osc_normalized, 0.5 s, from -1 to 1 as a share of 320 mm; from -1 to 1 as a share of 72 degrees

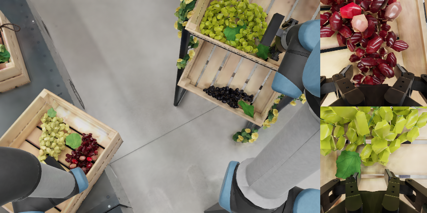R 461 -571 853, 46 -36 -81, 45 -70 56, 45. L 452 315 502, -13 -27 -95, -92 -33 22, 77. Camera 168 49 1566, 35 -19 -92, -49 -87 0

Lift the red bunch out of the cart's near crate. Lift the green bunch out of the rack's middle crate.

[0.039, 0.014, 0.005, -0.002, -0.015, 0.003, -0.06, 0.004, 0.005, 0.013, 0.000, -0.004, 0.002, 0.38]
